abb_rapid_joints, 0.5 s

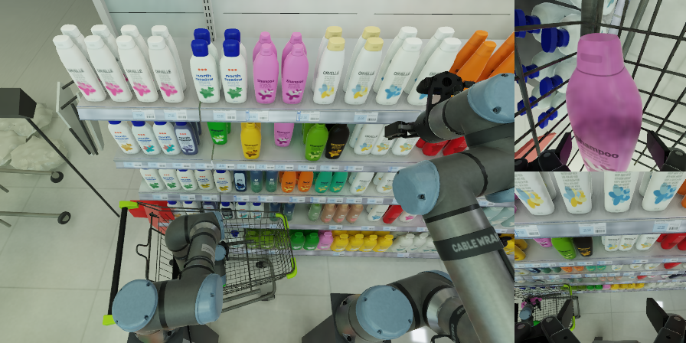R joints -72 -53 -112 -77 81 17, 376 -369 422, 49 -1 -87, -3 -100 0, 88. L joints -81 -220 -62 31 110 79, 422 328 -694, 25 39 -89, -87 -31 -38, 87. Camera -124 -7 1001, 55 2 -83, 3 -100 -1
T_ROB_R: MoveAbsJ [-72.1,-53.2,-112.2,-76.5,80.9,16.7], vmax, fine, tool0;
T_ROB_R: g_MoveTo 87.6;
T_ROB_L: MoveAbsJ [-81.2,-220.3,-61.6,31.3,110.1,79.2], vmax, fine, tool0;
T_ROB_L: g_MoveTo 87.1;

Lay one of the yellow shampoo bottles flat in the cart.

T_ROB_L: MoveAbsJ [-82.7,-215.0,-70.9,34.8,110.5,77.7], vmax, fine, tool0;
T_ROB_L: g_MoveTo 87.6;
